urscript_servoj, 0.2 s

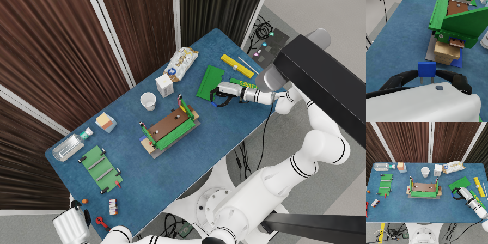R joints 44 -81 -16 -74 -75 66 44, 411 -217 103, -8 80 -59, 98 18 11, 28, tips -9 75 129, -9 126 135, -15 88 81, -33 87 76, -52 92 73. L joints -50 -77 81 -84 -155 -127 -227, 368 471 273, 45 -29 -85, 88 -2 47, 19, tips -7 76 136, -5 120 143, 6 89 89, 23 90 84, 42 97 82. Camera 139 207 1201, 26 -21 -94, -64 -77 0
servoj([0.7682, -1.4147, -0.2730, -1.2909, -1.3074, 1.1509, 0.7722]) # right
rq_move(185) # right
set_thumb([-0.009, 0.075, 0.129]) # right
set_index([-0.009, 0.126, 0.135]) # right
set_middle([-0.015, 0.088, 0.081]) # right
set_ring([-0.033, 0.087, 0.076]) # right
set_little([-0.052, 0.092, 0.073]) # right
servoj([-0.8711, -1.3369, 1.4166, -1.4747, -2.7006, -2.2119, -3.9608]) # left
rq_move(207) # left
set_thumb([-0.007, 0.076, 0.136]) # left
set_index([-0.005, 0.120, 0.143]) # left
set_middle([0.006, 0.089, 0.089]) # left
set_ring([0.023, 0.090, 0.084]) # left
set_little([0.042, 0.097, 0.082]) # left

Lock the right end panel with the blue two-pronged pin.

servoj([0.7790, -1.4766, -0.2228, -1.2417, -1.2866, 1.1364, 0.9036]) # right
rq_move(255) # right
set_index([-0.009, 0.127, 0.135]) # right
servoj([-0.8174, -1.2999, 1.3828, -1.3751, -2.6194, -2.2198, -3.8900]) # left
rq_move(193) # left
set_thumb([-0.007, 0.077, 0.136]) # left
set_index([-0.005, 0.119, 0.142]) # left
